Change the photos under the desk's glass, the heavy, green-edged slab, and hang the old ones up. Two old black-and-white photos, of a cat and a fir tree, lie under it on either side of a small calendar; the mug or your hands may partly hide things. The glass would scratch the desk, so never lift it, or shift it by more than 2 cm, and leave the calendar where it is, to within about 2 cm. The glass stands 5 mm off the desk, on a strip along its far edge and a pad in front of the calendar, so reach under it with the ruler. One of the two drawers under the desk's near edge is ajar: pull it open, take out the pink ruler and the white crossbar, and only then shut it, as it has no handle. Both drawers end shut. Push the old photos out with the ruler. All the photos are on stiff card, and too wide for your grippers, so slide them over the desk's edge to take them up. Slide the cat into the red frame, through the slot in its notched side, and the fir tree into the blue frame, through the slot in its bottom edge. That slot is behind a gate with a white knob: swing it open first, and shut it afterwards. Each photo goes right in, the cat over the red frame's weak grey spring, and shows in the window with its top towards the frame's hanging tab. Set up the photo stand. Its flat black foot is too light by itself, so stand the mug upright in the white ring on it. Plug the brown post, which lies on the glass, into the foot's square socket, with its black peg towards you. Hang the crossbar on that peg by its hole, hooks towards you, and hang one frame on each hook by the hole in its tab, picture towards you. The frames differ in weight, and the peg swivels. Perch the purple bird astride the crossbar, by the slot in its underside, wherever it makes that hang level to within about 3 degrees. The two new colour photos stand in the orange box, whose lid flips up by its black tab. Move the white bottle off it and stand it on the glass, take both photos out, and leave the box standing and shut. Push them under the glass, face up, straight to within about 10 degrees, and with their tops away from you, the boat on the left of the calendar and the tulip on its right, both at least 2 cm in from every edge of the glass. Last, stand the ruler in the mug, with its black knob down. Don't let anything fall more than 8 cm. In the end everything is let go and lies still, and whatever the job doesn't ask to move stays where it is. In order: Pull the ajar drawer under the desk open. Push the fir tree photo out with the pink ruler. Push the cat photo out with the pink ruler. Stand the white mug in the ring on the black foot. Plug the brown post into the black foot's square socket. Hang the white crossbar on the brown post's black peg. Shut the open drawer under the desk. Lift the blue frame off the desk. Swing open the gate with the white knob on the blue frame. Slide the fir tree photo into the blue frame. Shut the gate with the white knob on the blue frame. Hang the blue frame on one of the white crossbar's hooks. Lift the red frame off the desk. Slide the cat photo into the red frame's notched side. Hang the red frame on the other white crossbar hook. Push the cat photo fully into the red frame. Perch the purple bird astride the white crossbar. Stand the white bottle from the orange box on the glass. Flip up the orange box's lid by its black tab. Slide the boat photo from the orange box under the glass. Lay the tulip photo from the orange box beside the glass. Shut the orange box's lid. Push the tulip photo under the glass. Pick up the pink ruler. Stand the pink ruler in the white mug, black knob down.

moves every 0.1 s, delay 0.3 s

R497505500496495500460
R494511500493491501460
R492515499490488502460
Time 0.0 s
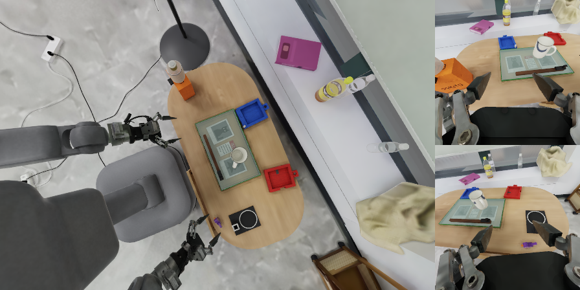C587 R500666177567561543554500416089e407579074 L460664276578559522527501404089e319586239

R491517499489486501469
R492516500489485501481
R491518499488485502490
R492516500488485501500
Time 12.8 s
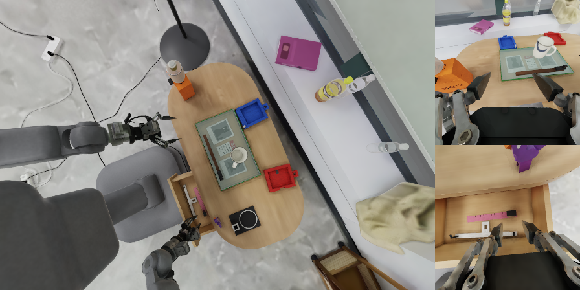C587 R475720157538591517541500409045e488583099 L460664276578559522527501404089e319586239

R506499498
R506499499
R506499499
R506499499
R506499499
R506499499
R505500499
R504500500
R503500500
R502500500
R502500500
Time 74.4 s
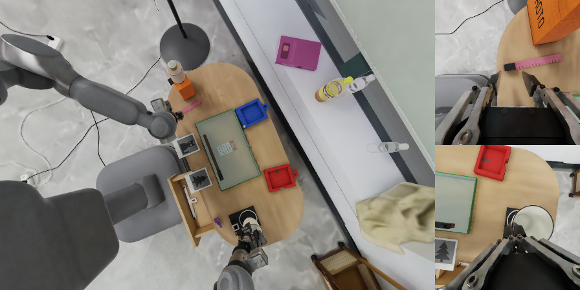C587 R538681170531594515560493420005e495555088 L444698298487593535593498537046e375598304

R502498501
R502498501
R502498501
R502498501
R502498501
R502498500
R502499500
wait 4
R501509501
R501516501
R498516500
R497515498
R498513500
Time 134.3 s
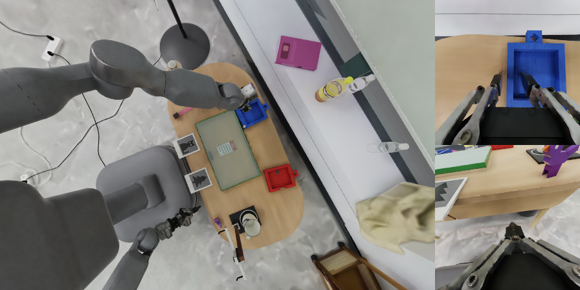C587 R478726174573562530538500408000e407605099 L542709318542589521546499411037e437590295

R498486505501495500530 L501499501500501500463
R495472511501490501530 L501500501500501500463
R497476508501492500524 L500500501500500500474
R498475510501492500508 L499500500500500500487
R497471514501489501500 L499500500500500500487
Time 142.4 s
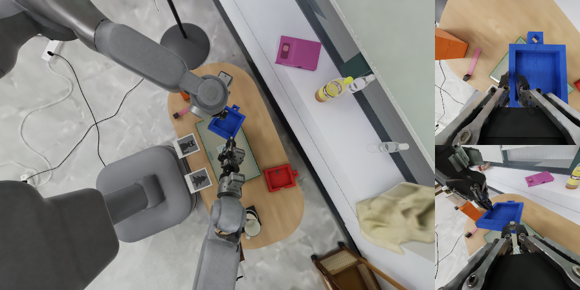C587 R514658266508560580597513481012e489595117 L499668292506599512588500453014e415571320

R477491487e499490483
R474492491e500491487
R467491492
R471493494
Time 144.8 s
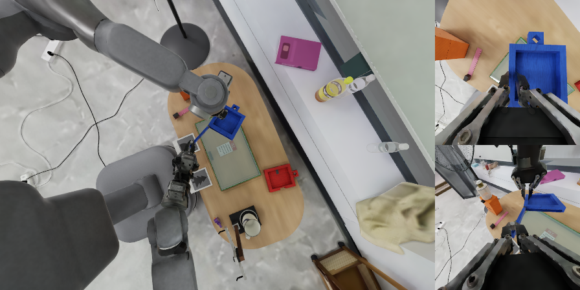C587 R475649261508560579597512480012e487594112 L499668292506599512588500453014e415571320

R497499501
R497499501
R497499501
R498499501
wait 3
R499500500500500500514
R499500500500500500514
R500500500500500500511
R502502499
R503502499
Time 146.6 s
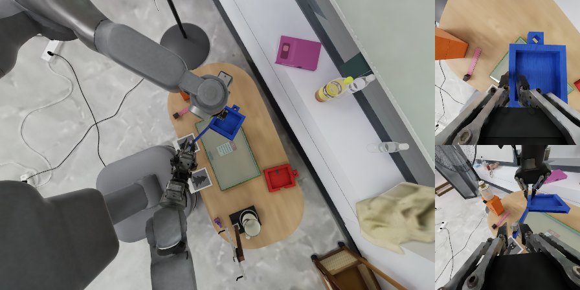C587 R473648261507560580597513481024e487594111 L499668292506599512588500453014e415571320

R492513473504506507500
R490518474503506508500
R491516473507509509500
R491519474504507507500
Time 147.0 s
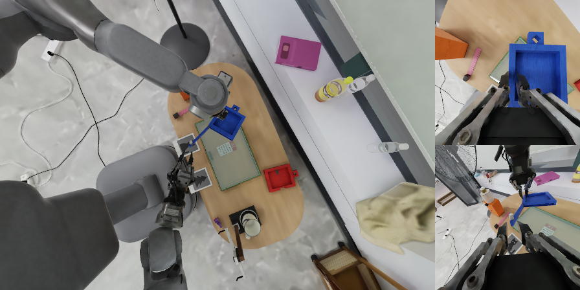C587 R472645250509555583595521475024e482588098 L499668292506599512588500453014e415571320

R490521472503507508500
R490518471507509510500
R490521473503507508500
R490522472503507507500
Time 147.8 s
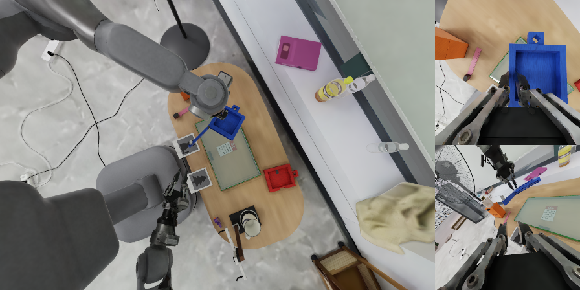C587 R466654232518540590580547463024e470584084 L499668292506599512588500453014e415571320

R489521474504506507500
R489523475504506508500
R492522473507510510500e474507494
R492520480503506507500e474506494
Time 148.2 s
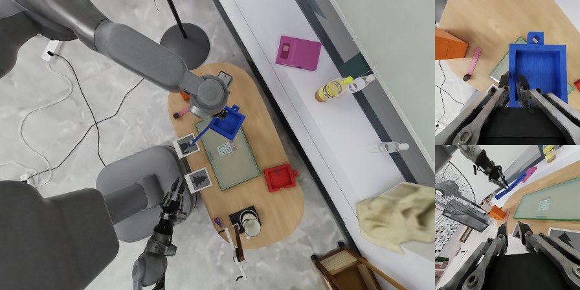C587 R463660222523535591569560460024e465583080 L499668292506599512588500453014e415571320

R493522482504507507500
R497523480508511510500
R492534477507511512500
R493534481508511511500e456519505
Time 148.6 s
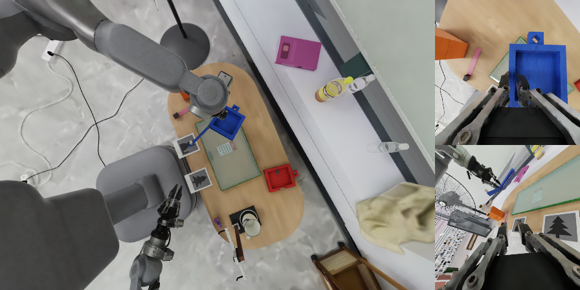C587 R460666214528530591557571459024e457585079 L499668292506599512588500453014e415571320

R496534485508511511500e447522508
R498537483508513512500
R499537485508513512500
R497537487508512512500
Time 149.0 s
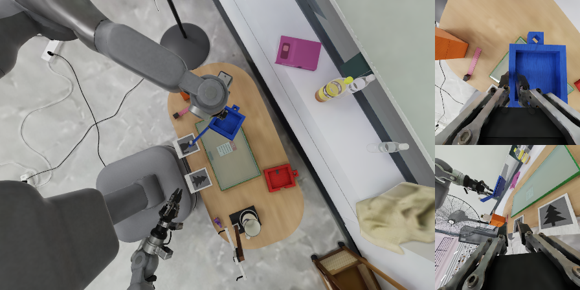C587 R458676208538523590538584463024e445592081 L499668292506599512588500453014e415571320

R497536487508511511500e456519524
R497536487507511511500e457517526
R500525488503508507500
R499520491503506506500
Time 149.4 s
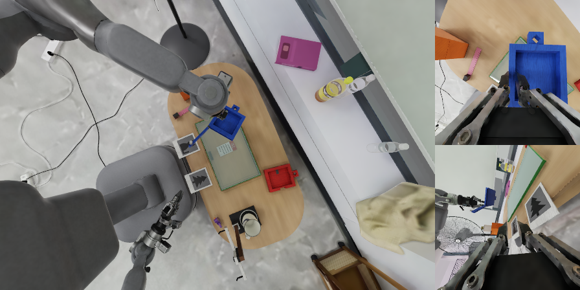C587 R458689204549518585516594471024e430601088 L499668292506599512588500453014e415571320

R500519492505507506500
R498520494504506506500
R499516495503504505500
R501512495502504504500
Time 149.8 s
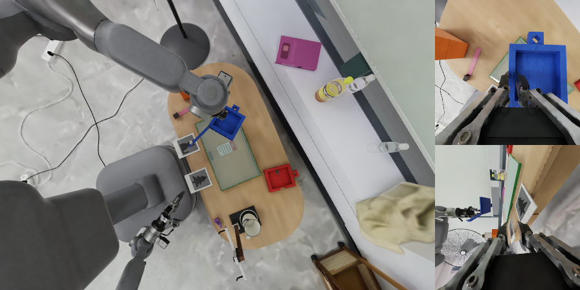C587 R458698200557517581502597478024e419606095 L499668292506599512588500453014e415571320

R501511495502503503500
R500509496502503503500
R501510496501503502500
R500508497502503502500
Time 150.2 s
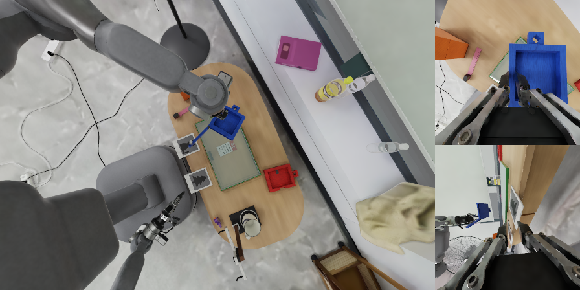C587 R457704199561517578494598483024e415609101 L499668292506599512588500453014e415571320

R500509496502502503500
R500507497
R501504497
R501501499
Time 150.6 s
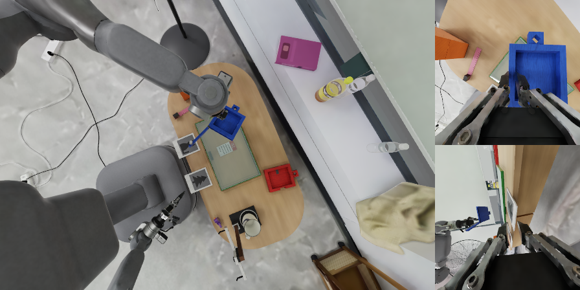C587 R457707198563517576490599486024e414611105 L499668292506599512588500453014e415571320

hold
hold
hold
hold
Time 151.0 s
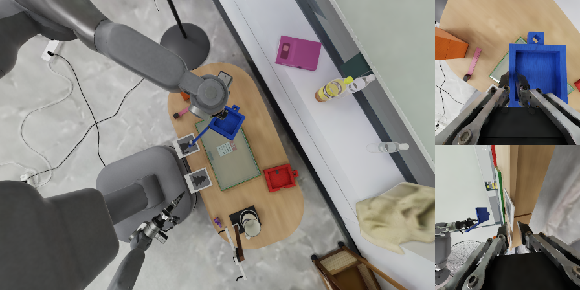C587 R457708197563518576489598487024e414611106 L499668292506599512588500453014e415571320

R507503506500501500500
R512504512
R510502510
R508502508
R507504508
R508503509
R504502506
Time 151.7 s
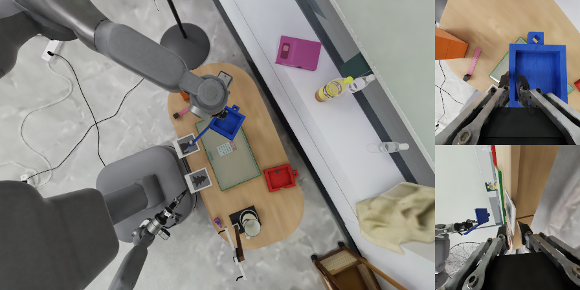C587 R461709201564517575489599487024e415613108 L499668292506599512588500453014e415571320

R502502504
R502502505
R504502506
R504502506
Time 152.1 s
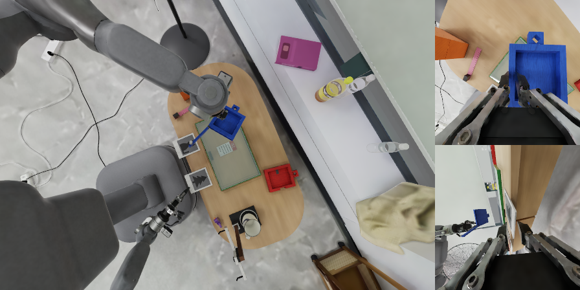C587 R463709204564517575489599487024e416614110 L499668292506599512588500453014e415571320

R504502506
R502502504
R500501502
R498501500
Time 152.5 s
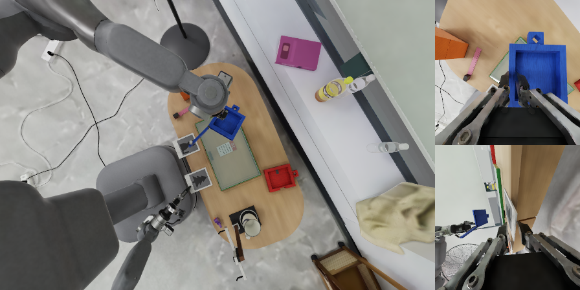C587 R465710206564517575489598487024e417614111 L499668292506599512588500453014e415571320

R498501500
R498501500
R498501500
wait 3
R499501500500500501475
R499501500500500501475
R500499500500500500484
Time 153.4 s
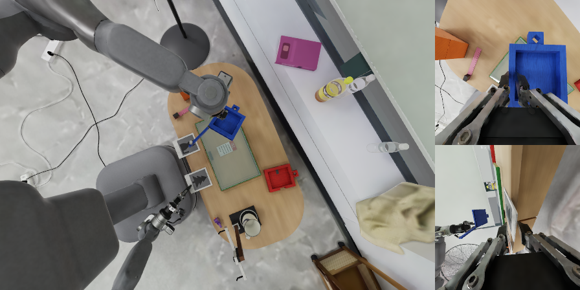C587 R466710206564517575489598487024e417615112 L499668292506599512588500453014e415571320

R500501499499500500495
R500502498499500500495
R499502498
R499502498
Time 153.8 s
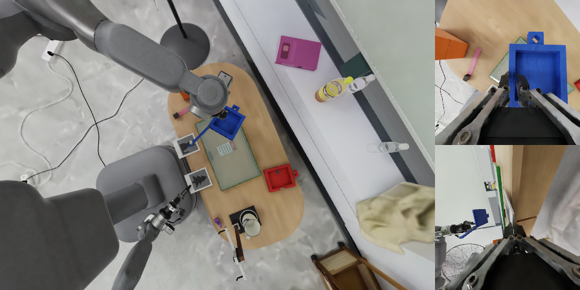C587 R466709207564517575489599487005e417615112 L499668292506599512588500453014e415571320

R500503498
R496489497
R492475495
R496461501500496502496
R502453509500491504500
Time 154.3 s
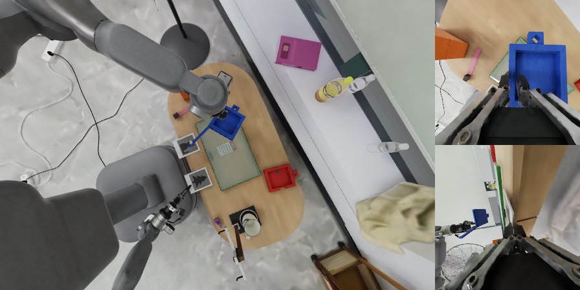C587 R466709207564517575489599487004e417614110 L499668292506599512588500453014e415571320

R516443518501488503500
R520441522502485504500
R522441524502484504498e535473466
R525441524501485503498e534474473
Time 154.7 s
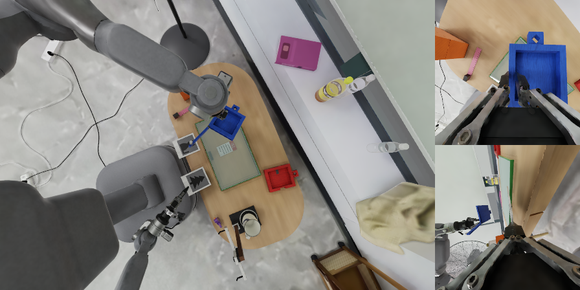C587 R465695208556522580485597483003e421605095 L499668292506599512588500453014e415571320

R526440523501486503498
R526440524501485503498
R526441524501485503498
R527441524501485502498
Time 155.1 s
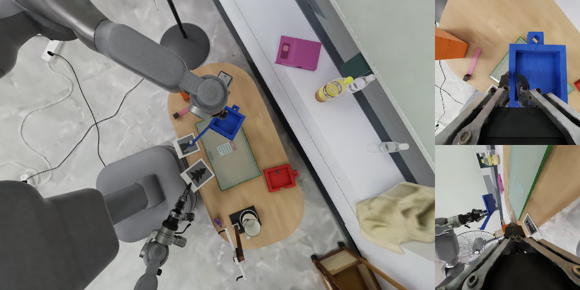C587 R472675217535527590481596479003e436595082 L499668292506599512588500453014e415571320

R528452525501483503498
R530461527501482503498
R531480524501486502498e528512520
R528493520501489501498e523515523
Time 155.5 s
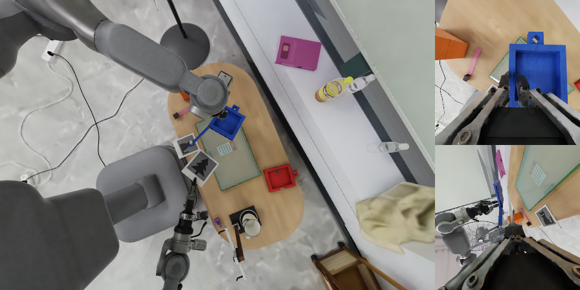C587 R479655227511529595479594474003e451588079 L499668292506599512588500453014e415571320

R521501516500492502498
R517501512500495501498
R511501511
R508502510e516499509
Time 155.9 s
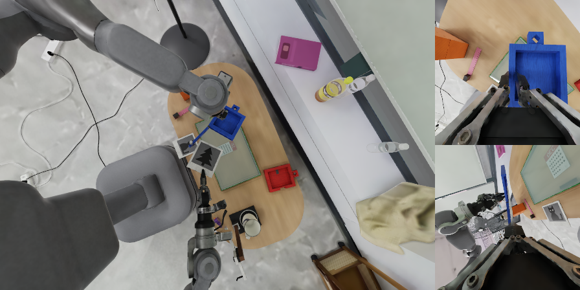C587 R487649235489529595480593470003e462590085 L499668292506599512588500453014e415571320

R505502509e517497507
R505502507
R505502506
R505501507501499500498
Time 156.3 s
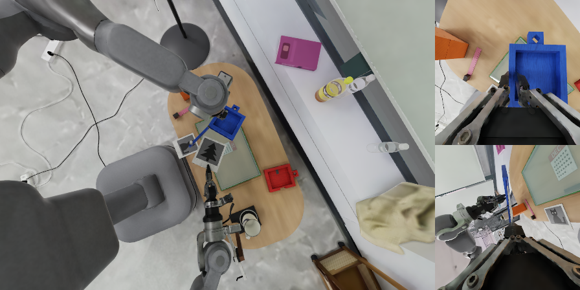C587 R491650239486528595480593469003e467593090 L499668292506599512588500453014e415571320

R504501507e513498507
R505500506e514494504
R503499502
R502499500
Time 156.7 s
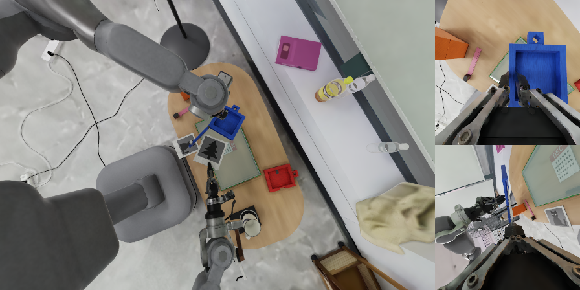C587 R492651242485528595480593469003e470593092 L499668292506599512588500453014e415571320

R502499500
R502498501
R502498501
R502498501
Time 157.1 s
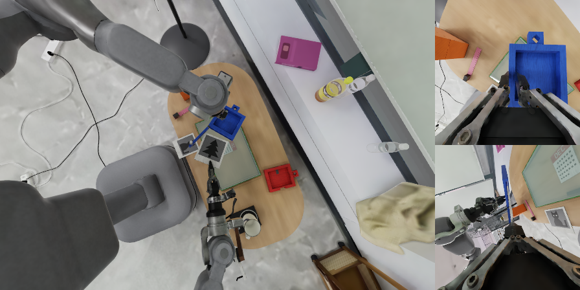C587 R493651242485528595480593469003e473592093 L499668292506599512588500453014e415571320

R502498501
R502498501
R501499500
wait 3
R501502503
R502505505
R501504505
R501502504e509497503
R501501505e511495503
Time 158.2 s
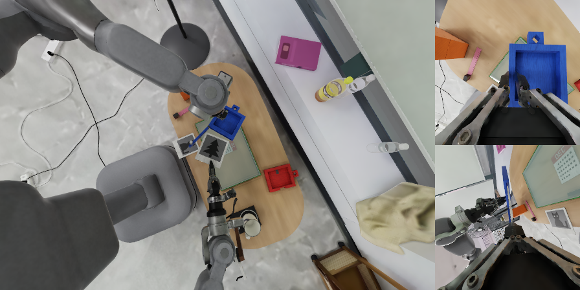C587 R493651243485528595480593469003e474592094 L499668292506599512588500453014e415571320

R503502504
R503502504
R502501505
R501501506
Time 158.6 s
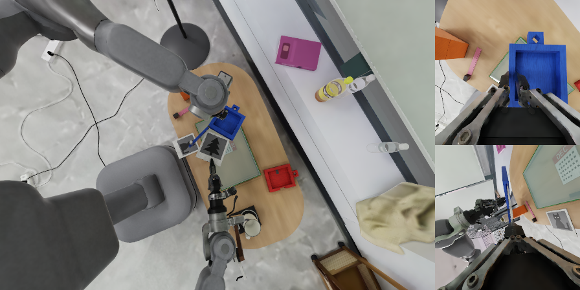C587 R494652245485528595480593469003e476592096 L499668292506599512588500453014e415571320

R501501504e507497503
Re507496501
hold
hold
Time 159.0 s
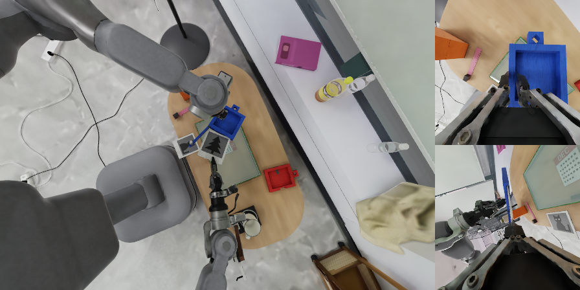C587 R495653247486528595480593470003e477592097 L499668292506599512588500453014e415571320

R500500500499501500498
R502501500499502500498
R499501503499505498498
R495502506498508497498
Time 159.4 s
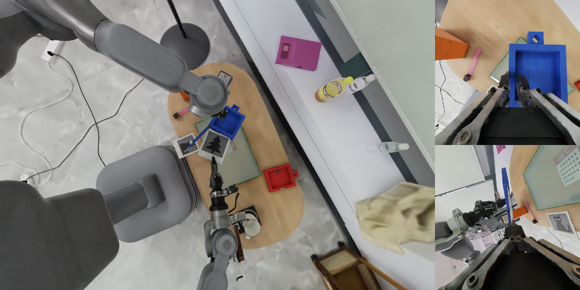C587 R496653247486528595480593469003e478591098 L499668292506599512588500453014e415571320

R493501507498508498498
R494501507498507498498
R498502507499505499498
R500502508
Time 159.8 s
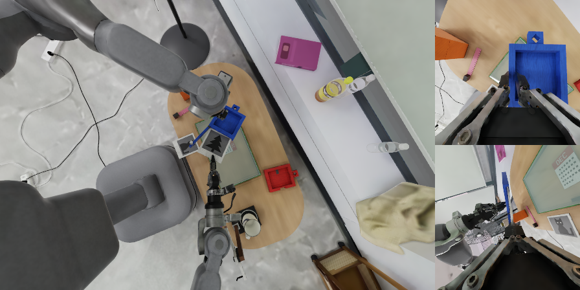C587 R495654249494530595480593469003e477592097 L499668292506599512588500453014e415571320

R503504511
R505505513
R508506516
R510507518
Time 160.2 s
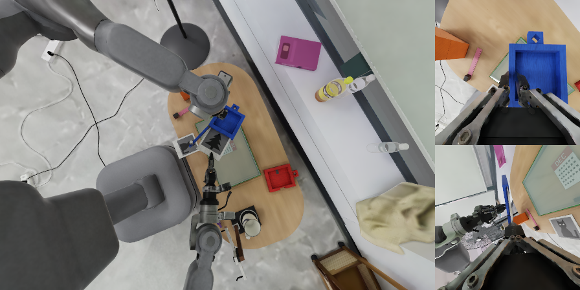C587 R494655251500532595480593469003e475594098 L499668293506599512588500453014e415571320

R511508520
R511508520
R507505513
R506504511
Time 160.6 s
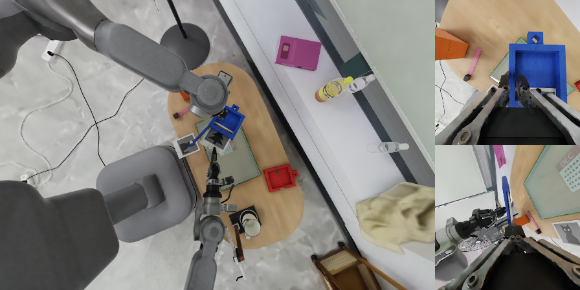C587 R497658257500532595480593469003e476598104 L499668292506599512588500453014e415571320

R506504512
R506504512
R505503509
R504503508
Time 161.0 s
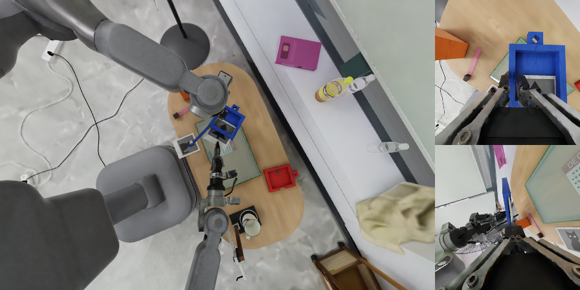C587 R500660263500532595480593469003e477601109 L499668292506599512588500453014e415571320

R504503507
R503502507
R503502507
R504503507
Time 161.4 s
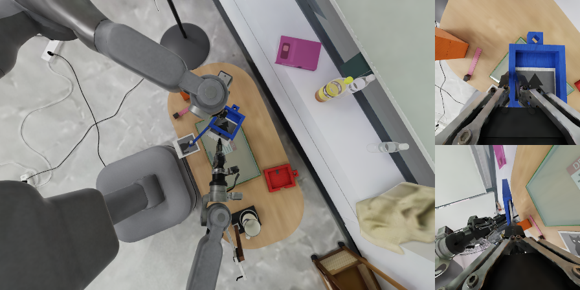C587 R502661266500532595480593469003e478602113 L499668292506599512588500453014e415571320

R502501505
R501500502
hold
hold
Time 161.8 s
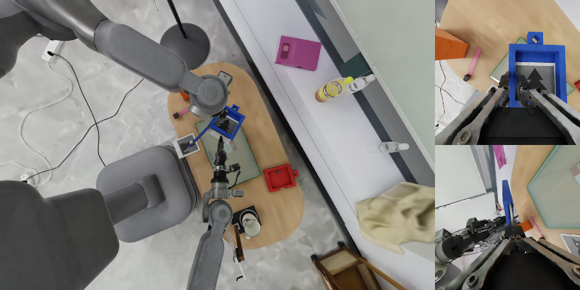C587 R503662269500532595480593469003e479603116 L499668292506599512588500453014e415571320

R500500501500501499514
R500500501500501499510
R498499501500500500507
hold
hold
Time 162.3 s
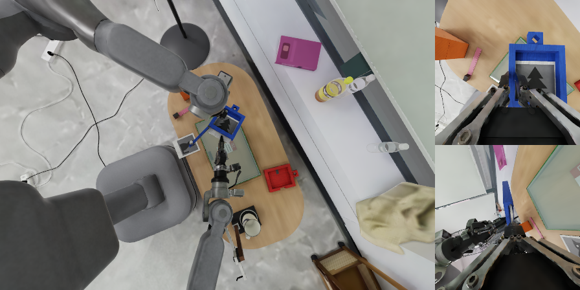C587 R504663269501532595480593469007e479603116 L499668292506599512588500453014e415571320

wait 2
R497499496499502500500
R495497492499505499500
R494496490499505498500
R493498491499504499500
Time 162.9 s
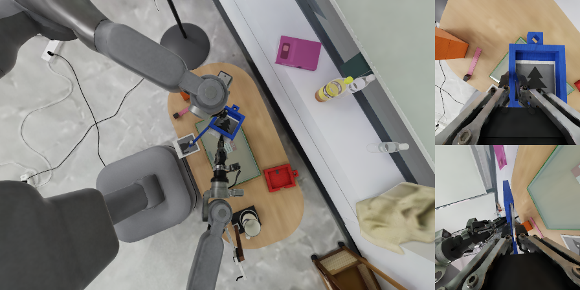C587 R504662269502532595480593469011e478603116 L499668292506599512588500453014e415571320

R496497493499503499500
R496498494499503499500
R497497494500504499500
R495498493499504499500
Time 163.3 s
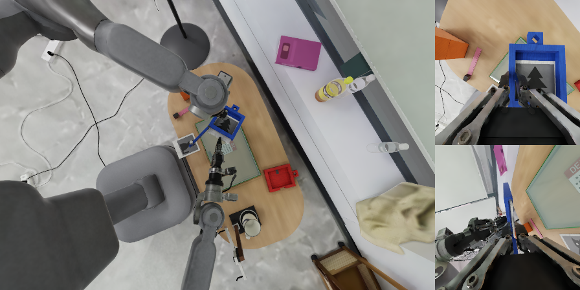C587 R502661266509533594480593469011e475603112 L499668292506599512588500453014e415571320

R496499495
R498499498
hold
R501501498
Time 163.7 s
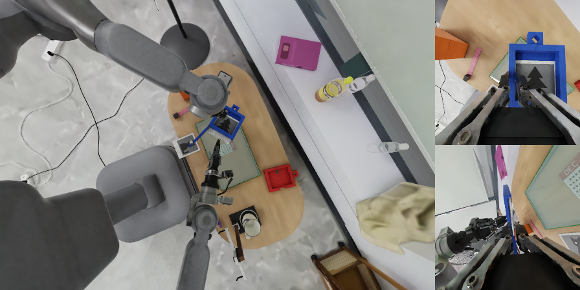C587 R501660264514534593480593469011e473603109 L499668292506599512588500453014e415571320

R501500499
hold
hold
hold
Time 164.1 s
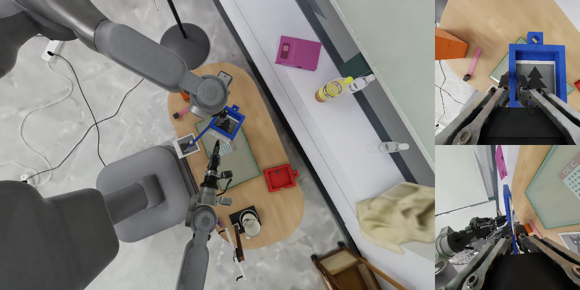C587 R500660263514534593480593469011e473603108 L499668292506599512588500453014e415571320

R500500500500500500488
R500500500500500500488
R500500500500500500494
hold
hold
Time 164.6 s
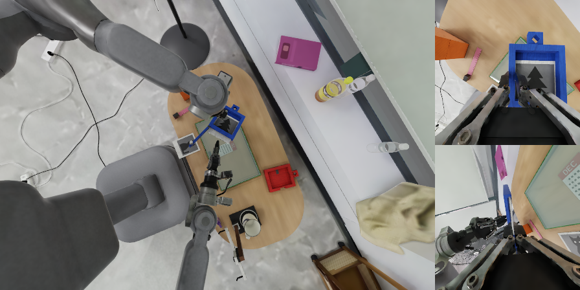C587 R500660263514534593480593469003e473603108 L499668292506599512588500453014e415571320

hold
R503503505
R506505511
R507505513
R506504512
R504504509
